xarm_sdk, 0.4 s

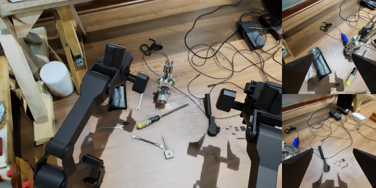R 347 -214 297, 77 -1 -63, -1 -100 1, 86. L 354 190 243, 69 -6 -72, -12 -99 -4, 86. Camera -54 -2 910, 45 16 -88, 32 -95 -1
right.set_servo_cartesian([346.6, -214.1, 297.2, 179.5, -50.7, 0.0])
right.set_gripper_position(846)
left.set_servo_cartesian([354.3, 190.1, 243.0, -177.2, -43.5, -8.7])
left.set_gripper_position(847)

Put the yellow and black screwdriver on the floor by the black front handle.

left.set_servo_cartesian([297.7, 105.5, 78.7, -178.3, -24.2, -39.3])
